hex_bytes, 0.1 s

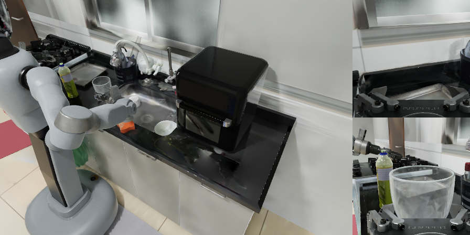R -407 700 1020, -56 18 81, 82 0 57, 86. L -779 695 1418, 72 27 64, 66 2 -75, 102. Camera 989, -1 67 74, 100 1 0

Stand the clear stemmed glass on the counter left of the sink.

80E7C18A98617F87E941C800800800800800800000
